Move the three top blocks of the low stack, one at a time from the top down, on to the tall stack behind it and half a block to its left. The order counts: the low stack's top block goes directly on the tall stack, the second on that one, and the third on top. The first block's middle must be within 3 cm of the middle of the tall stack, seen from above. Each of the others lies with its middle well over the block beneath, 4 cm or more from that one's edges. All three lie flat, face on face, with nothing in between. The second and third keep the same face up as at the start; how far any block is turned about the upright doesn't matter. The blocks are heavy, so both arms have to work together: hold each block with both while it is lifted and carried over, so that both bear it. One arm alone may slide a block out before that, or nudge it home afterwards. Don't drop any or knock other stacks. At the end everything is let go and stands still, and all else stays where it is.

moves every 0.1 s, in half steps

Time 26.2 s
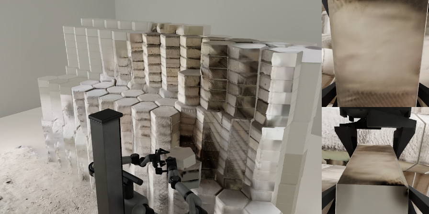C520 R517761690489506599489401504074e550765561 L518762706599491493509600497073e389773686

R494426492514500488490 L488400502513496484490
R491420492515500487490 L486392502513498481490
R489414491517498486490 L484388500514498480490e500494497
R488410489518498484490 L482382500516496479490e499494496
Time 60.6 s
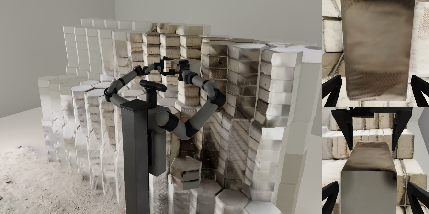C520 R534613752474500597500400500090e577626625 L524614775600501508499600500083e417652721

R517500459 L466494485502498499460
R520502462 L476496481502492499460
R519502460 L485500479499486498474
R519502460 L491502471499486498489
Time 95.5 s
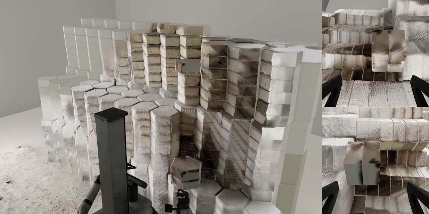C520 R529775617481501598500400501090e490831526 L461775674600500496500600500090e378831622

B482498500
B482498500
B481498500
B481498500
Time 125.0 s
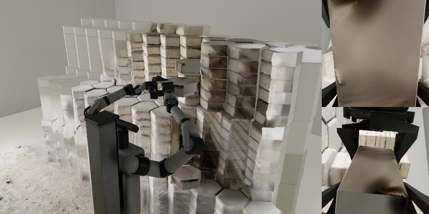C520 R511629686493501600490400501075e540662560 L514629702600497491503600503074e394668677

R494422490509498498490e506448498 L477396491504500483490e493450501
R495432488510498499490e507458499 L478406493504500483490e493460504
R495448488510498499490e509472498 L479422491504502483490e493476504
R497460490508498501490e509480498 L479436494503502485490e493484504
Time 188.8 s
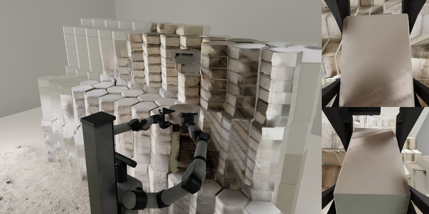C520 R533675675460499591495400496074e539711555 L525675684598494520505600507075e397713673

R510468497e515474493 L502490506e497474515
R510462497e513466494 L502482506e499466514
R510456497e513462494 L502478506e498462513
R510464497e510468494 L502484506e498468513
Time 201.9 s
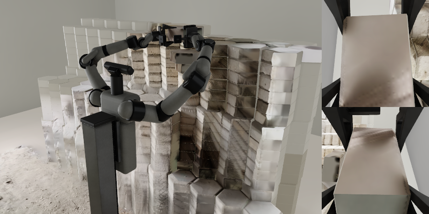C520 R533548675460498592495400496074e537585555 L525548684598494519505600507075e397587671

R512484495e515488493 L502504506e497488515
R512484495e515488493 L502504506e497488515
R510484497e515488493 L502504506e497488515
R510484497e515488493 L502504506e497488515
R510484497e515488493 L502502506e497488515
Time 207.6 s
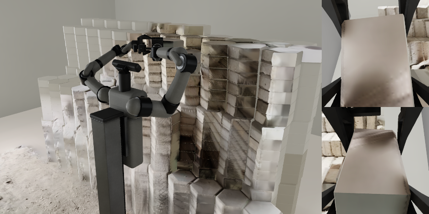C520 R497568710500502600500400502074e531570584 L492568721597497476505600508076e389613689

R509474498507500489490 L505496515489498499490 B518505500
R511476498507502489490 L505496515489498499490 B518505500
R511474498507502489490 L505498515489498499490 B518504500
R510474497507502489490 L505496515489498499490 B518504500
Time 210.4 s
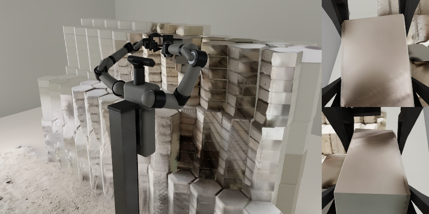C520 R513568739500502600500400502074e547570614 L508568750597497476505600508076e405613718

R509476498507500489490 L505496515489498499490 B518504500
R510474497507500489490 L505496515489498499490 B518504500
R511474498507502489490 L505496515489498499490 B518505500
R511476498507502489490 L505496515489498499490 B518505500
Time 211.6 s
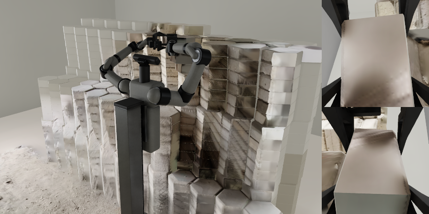C520 R519568751500502600500400502074e553570625 L515568762597497476505600508076e412613730

R509474498507500489490 L505496515489498499490
R510474497507502489490 L505496515489498499490
R511474498507502489490 L505496515489498499490
R510474497507500489490 L505496515489498499490
R517486504507500489490 L510508518487496498490
R525496510507500486490 L515520521487496498490
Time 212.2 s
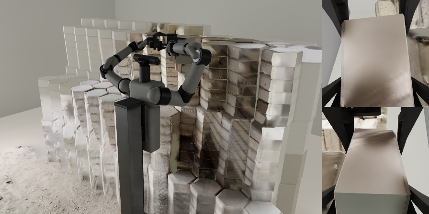C520 R519568751499501600499400501074e554570626 L515569762597496477506599508076e412613730

R530506514504500486490 L522532523486496496490
R533510514502502487490 L524538522485498497490
R528506508505502490490e526524509 L521532516484500500490
R522500505508502491490e528528508 L515522511489500502490
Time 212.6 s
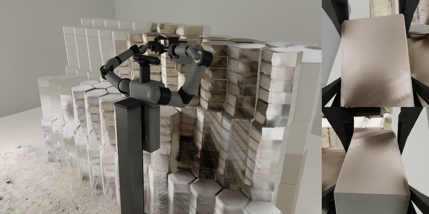C520 R522574754499503600499400503074e556573628 L518575765597496478506600506076e412615730

R517494501508502491490 L511514507489500502490
R511490498508502491490 L508510506487498500490
R509496498506502492490 L508514506486498502490
R509500498506502492490 L507518505485500505490
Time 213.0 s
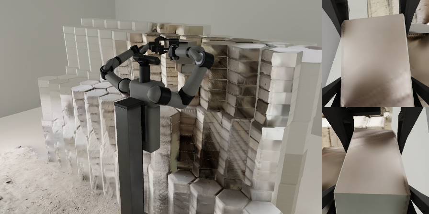C520 R522575754499502600500400502074e558575629 L518576765598496479505600507076e412615730

R507506499505502493490e522526507 L507522505485500505490
R507512499503500495490e526530509 L507526505484500506490
R508518501 L508532506484500506490
R508522501499500496490 L509534508482500507490
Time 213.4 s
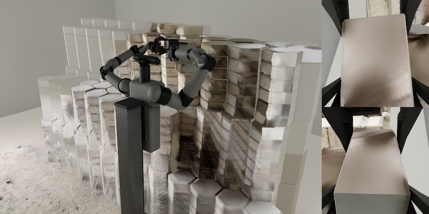C520 R522576753500500600500400500074e560578630 L517576764598497478505600508076e412615730

R508526501 L511538506482500507490
R507532502497500497490e519526510 L511542506482500510490
R507532502e519526510 L512542508482500510490
R507538505 L512544511482500510490
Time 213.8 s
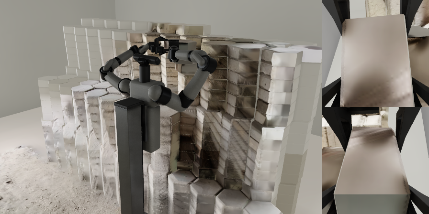C520 R522576752501498600501400498074e562581631 L517576763598498478504600508076e411616730

R505542506493500498490 L513548512482500510490
R505542506493500498490 L513548512482500510490
R504542507492498497490 L513548512482500510490
R504542507492498497490 L513548512482500510490
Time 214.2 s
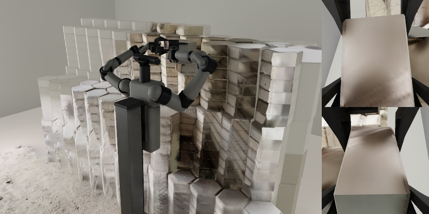C520 R522576752501497600502400497074e562581631 L517576763598498478504600508076e411616730

R504542507492498497490e512516508 L513548512482500510490
R504542507492498497490 L513548512482500510490
R504540507490498495490 L513548512482500510490
R504540507490498495490 L513548515482500510490
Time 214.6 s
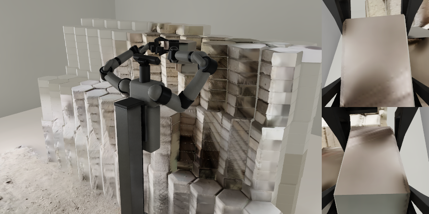C520 R522576752501496600502400496074e563582631 L517577763597498478504600507076e411616730

R502540509490498495490 L513548515482500510490
R502540509490498495490 L512548514482498510490
R504540507490498495490 L513548512482500510490
R505540509490498495490 L515546514482500510490
R505544509490498495490 L515554514484500512490
R505546509490498495490 L515560514482500510490
R506546510490498495490 L515560514482500510490
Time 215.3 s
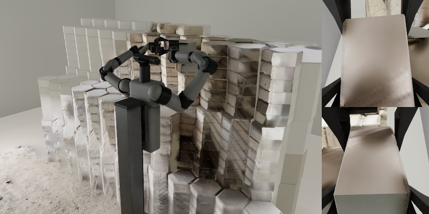C520 R522577752501496600502400496074e563582631 L517577763598497478505600507076e411617730

R506548510490498495490 L516564512484500512490
R506550510490500495490 L516570512482500513490
R506550510490500495490 L516572512482500513490
R508550512490500498490 L518576511482500513490
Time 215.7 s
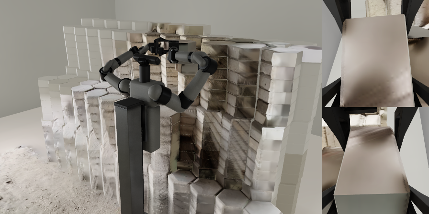C520 R522577752501496600501400496074e563582631 L517577763598496478506600508076e411617730

R508552512490498498490e515522511 L518578511483500514490
R509550511490498498490e515522508 L518578511482500516490
R509548511489498499490 L519576510482500516490
R510548512487500498490 L520576511482502516490
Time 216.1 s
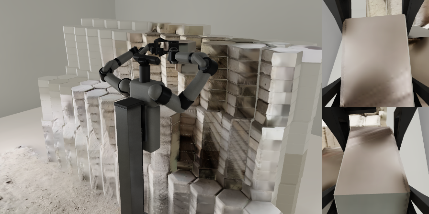C520 R522577752501495600501400495074e564584632 L517578763598495479507599508076e411618730

R510550512487500498490 L520576511482502516490
R510548512487500498490 L520574511482502516490
R510548512487500498490 L520574511482502516490
R509546511489500499490 L519574510482502516490
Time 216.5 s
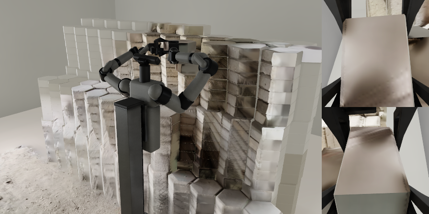C520 R522577752500495600500400495074e564584632 L517578763598495479507599507076e411618730

R508544509489502499490 L519568507485502516490
R508544509489502499490 L518564508489500515490
R508544509489500499490 L518562508489500515490
R508544509489500499490 L518558508489500515490
R508544506489502499490 L518552508489500515490
R508544506489502499490 L518550508489500515490
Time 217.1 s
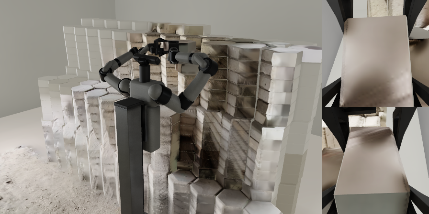C520 R522577752500495600500400495074e564584632 L517578763597494478507600505075e410618729

R508544506489502499490 L518546508489500515490
R507544505489500499490 L518544508489500515490
R505540503489500499490 L518544508492500515490
R507540505489502499490 L518544508492500515490
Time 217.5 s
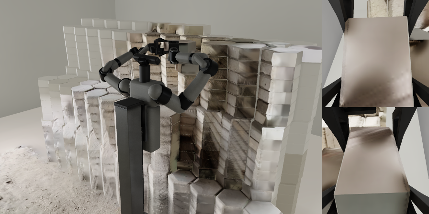C520 R522577752499495600500400495074e564585632 L517578763597494478507600504075e410618729

R505540506489502499490 L516544510493500514490
R505540506489502499490 L516544510493498514490
R504536505492502499490 L516544510493498514490
R504536505492502499490 L516544510493498514490
R504538505490502498490 L516544510493498514490
R504536505490500498490 L516544510493498514490
R502532506489500499490 L516546510493498514490
R504526507490502501490 L515546508493498514490
R505524506492502499490 L515546508493498514490
R502520506490500498490 L515546508492498512490
R502516506490500498490 L515546508493500514490
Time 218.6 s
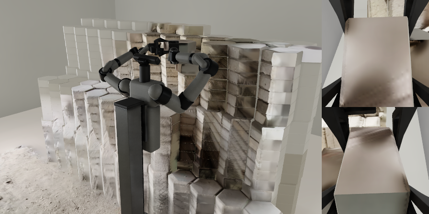C520 R522577752499495600500400495074e564585632 L517578763597494478506600503075e410618729

R504520507490502501490 L512544508494500511490
R505520506492502499490 L514544507495500512490
R502520506492502499490 L514544507495500512490
R502518506492502499490 L514544507494500511490
R504518507492502499490 L514544507495500512490
R504518505492502499490 L514544507495500512490
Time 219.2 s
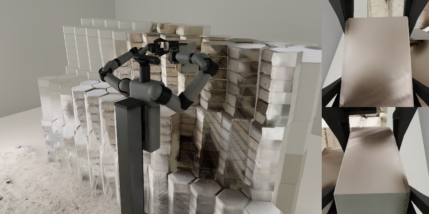C520 R522577752499496600500400496074e564585632 L517578763597494478506600503075e410618729

R504518505493502501490 L514544507494500511490
R504518505493502501490 L514544507495500512490
R504516505494502500490 L514544507495500512490
R503512503 L514544507495500512490
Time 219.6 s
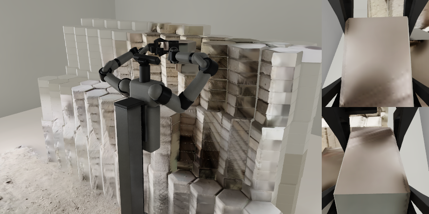C520 R522577752499497600500400497074e564584632 L517578763597494478506600503075e410618729

R503510503 L514544507495500512490
R503510503 L514544507495500512490
R503506503497500500517 L514538507495500512517
R501502502497500500517 L512532505495500512517
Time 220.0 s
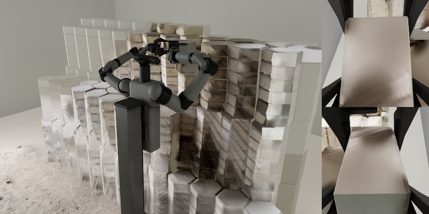C520 R523578752500498600500400498080e564584632 L517579764598495479505600502081e410618729

R501502502497500500515 L512532505495500512515
R495490497 L510522496498502510500
R493488495 L512520495498502507500
R493490495 L510520494498502507500
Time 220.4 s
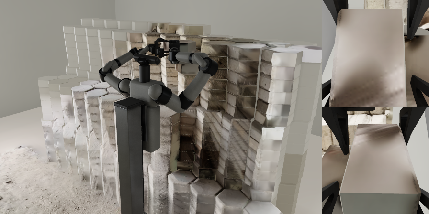C520 R523580753501500600500400500088e564584632 L517580765598497480504600501090e410618729

R493488495 L510520494498504507500
R493488495 L509520492499504508500
R495490497 L510518494500504506500
R493490498 L507514496
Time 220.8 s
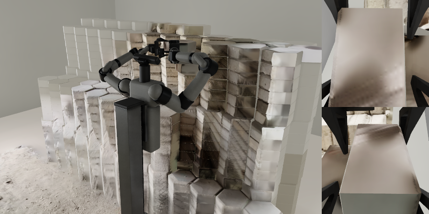C520 R523580753501500600500400500088e564584632 L517580765598496480504600500090e410618729

R496492498 L507514496
R496492498 L507512496
R496494498 L507512496
R496494498 L506512498
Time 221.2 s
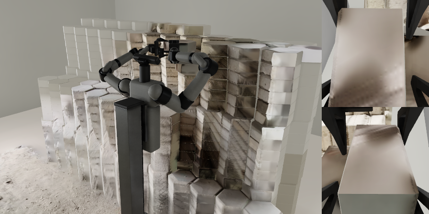C520 R523579753500500600500400500088e564584632 L517580765598496479504600500091e410618729

L506512498
L506512498
R500494500 L506504498
R500492500 L506498498
R500490500 L507490496
R500486500 L506486498
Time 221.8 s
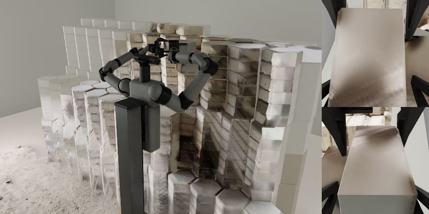C520 R522579753500499600500400499088e564584632 L518580765598498479502600499091e411618730

R500488500 L505486496
R503488500 L503482497
R503486500 L503478497
R503484500 L502478499
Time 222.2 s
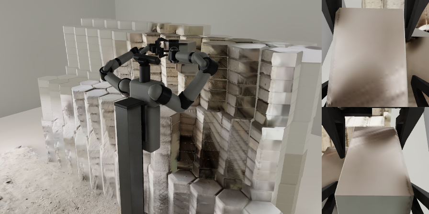C520 R522578752500499600499400499088e564584632 L518580765598500478500600499091e411617730

R503484500 L499474498
R503486500 L497470500
R503488500 L499474498
R503490500 L499478498
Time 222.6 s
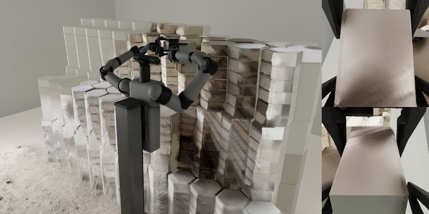C520 R522577752500499600499400499088e564583631 L518578765598500478500600500091e411616730

R503492500 L499482498
R503492500 L499482498
R503494500 L499482498
R501496502 L499482498
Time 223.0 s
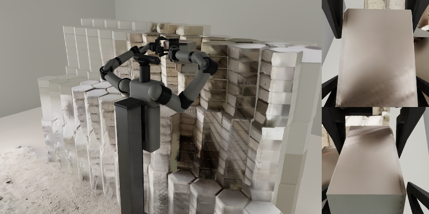C520 R522576752500499600500400499088e564583631 L518578764598500478500600499091e411616730

L499484498
L500490500
L500494500
L500496500
L500496500
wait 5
R500500479 L481498490
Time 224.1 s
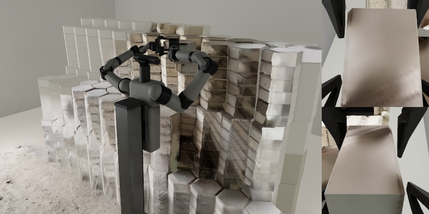C520 R523576752500499600500400499088e564583630 L518577764598499479501600500091e411616730

R500502460 L462500483
R501502449 L449500478
R508504451 L450502482
R509504452500498500500 L459504480500492500460
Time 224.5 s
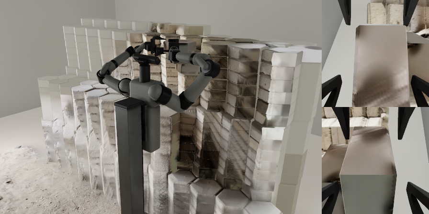C520 R522576743499499600499400499088e566586623 L510576760598499479501600500083e406622726

R510504454498494501500e510514444 L466506482500488500460
R516502460500482503500e515528437 L480510483501476502460
R518500466500474500500 L495514491500464503474
R525496465503474500500 L501512483500460500489
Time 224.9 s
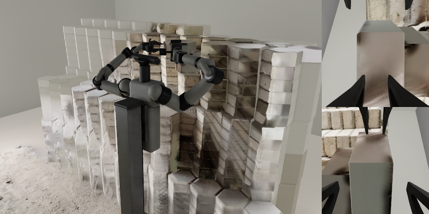C520 R523576735483499599500400499088e568592612 L507576757600500499500600501028e401630720

R525502468501474502500 L501510489499462498500
R517504480498484501500 L498510494498478501500
R518502484498488501500 L496508498500480500500
R513498484500486500500 L497506497500476500500
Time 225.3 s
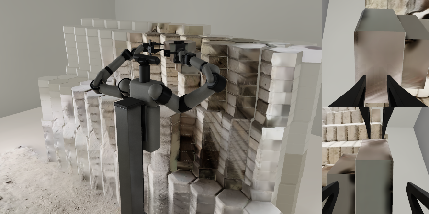C520 R524578731470501595500400501088e570598606 L507577756599500516501600499027e399635716

R521496485501488502500 L502508487501478502500
R518500487501490502500 L500506494500484500500
R514500488500490500500 L504506499500484500500
R514500488500490500500 L508504501500482500500
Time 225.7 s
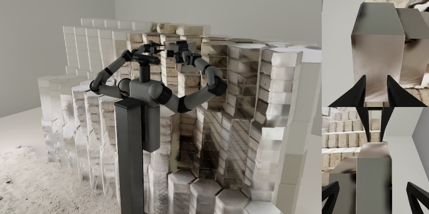C520 R526577728460500592500400500088e571602604 L508578754595500530501600499027e398636714

R513498494 L509504498503490500500
R510500499 L508504501
R506500500 L511502504
R506500500 L510504502
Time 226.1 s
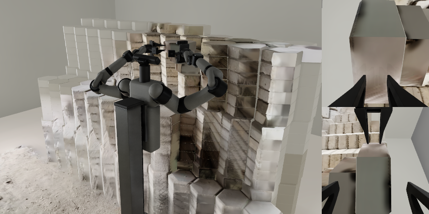C520 R527577727459500591501400500088e572603603 L510578754594499533501600500027e398635715

R506500500 L506502500
R506500500
hold
hold
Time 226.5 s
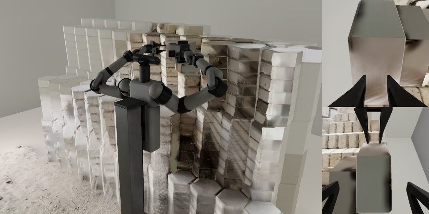C520 R528577727459500591501400500088e572604603 L510578755594499533501600500027e398635715

hold
hold
L507502502
L512500505
L515500505
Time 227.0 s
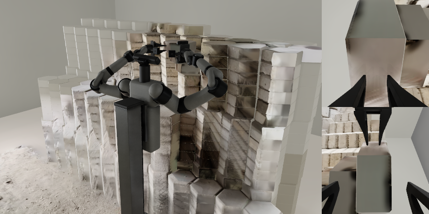C520 R528578727459500591501400500088e572604603 L511578755594499533501600500027e399634716

L511496504
L508492503
L505488506
L507484508
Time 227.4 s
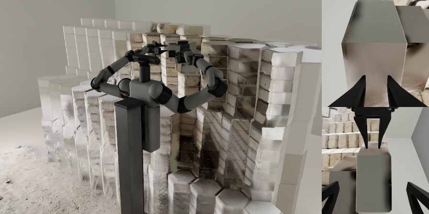C520 R528578727459500591501400500088e572604603 L514578756594500533500600500027e399632717

L507484508
L508486503
L508490503
L510492505
